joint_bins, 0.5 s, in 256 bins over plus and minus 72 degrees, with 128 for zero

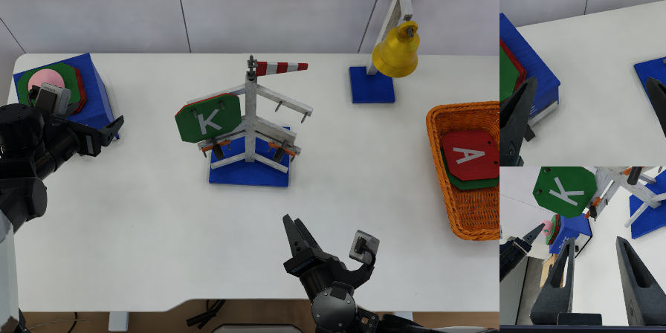R joints 66 97 -28 -53 -44 73, 249 -50 240, 92 35 -19, 2 -53 -85, 36. L joints 5 109 -59 -18 -28 6, 464 298 215, 79 -38 -48, -36 -92 14, 95. Camera 39 25 1035, 36 0 -93, -1 -100 0

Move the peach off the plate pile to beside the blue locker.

128 128 128 128 128 128 96 125 131 114 145 186 105 255
